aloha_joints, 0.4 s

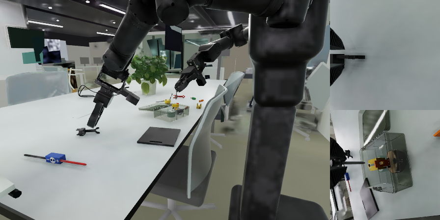R joints -87 -70 104 -126 103 -20 -6, 399 -81 138, 30 75 -60, -88 45 12, 10. L joints -100 34 -129 -69 -26 -10 -44, 630 307 43, 43 21 -88, -44 90 0, 22. Camera 89 833 297, 38 -89 -28, -92 -39 -1
[-1.737, 0.601, -2.258, -1.203, -0.451, -0.183, -0.767, 0.23, -1.522, -1.221, 1.822, -2.196, 1.792, -0.351, -0.105, 0.11]

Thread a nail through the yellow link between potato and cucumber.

[-1.737, 0.601, -2.258, -1.203, -0.451, -0.183, -0.767, 0.24, -1.520, -1.179, 1.832, -2.206, 1.894, -0.344, -0.105, 0.00]
